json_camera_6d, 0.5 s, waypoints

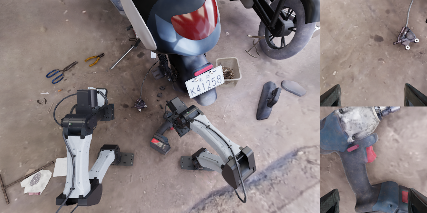R 85 105 869, -13 29 95, 58 80 -17, 69. L -249 11 739, -1 -16 99, 100 0 1, 66. Camera 951, -1 -45 -89
{"right": {"position": [0.085, 0.105, 0.869], "rotation": [0.805, -0.525, 0.276, 0.578, 0.799, -0.166], "gripper": 0.069}, "left": {"position": [-0.249, 0.011, 0.739], "rotation": [0.005, -0.987, -0.163, 1.000, 0.003, 0.012], "gripper": 0.066}}

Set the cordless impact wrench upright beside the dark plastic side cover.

{"right": {"position": [0.036, 0.116, 0.907], "rotation": [0.736, -0.587, 0.336, 0.653, 0.747, -0.126], "gripper": 0.070}, "left": {"position": [-0.244, 0.013, 0.740], "rotation": [0.021, -0.990, -0.138, 1.000, 0.023, -0.016], "gripper": 0.066}}
